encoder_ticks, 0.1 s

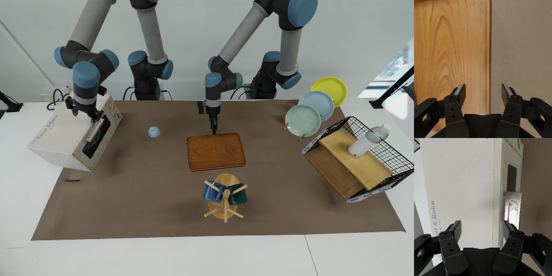R joints -198 -87 109 -115 -120 173, 478 -552 253, -10 -49 -87, 17 85 -50, 60. L joints -245 -70 120 -146 -72 22, 415 27 60, 32 3 -95, -94 -8 -32, 52. Camera 1036 -45 901, -56 3 -83, 4 100 2
-201,1056,3288,737,686,4015,60,-736,1247,3409,387,1226,2296,52

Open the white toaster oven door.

-201,1056,3288,737,686,4015,60,-735,1205,3389,447,1226,2297,52
